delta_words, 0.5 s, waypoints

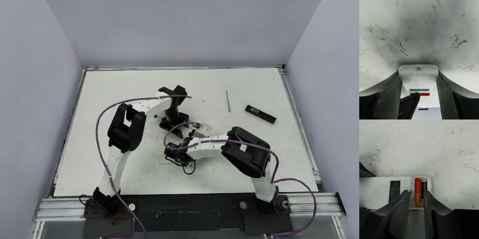R 80 916 455, 42 40 82, 87 7 -48, 19. L 1 936 510, 13 99 -7, 48 0 87, 54. Camera 950, -1 85 52, 100 2 0

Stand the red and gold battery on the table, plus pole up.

R down 2 near 2 tipaway 0 close 12 L right 3 down 2 away 2 ccw 1 close 18
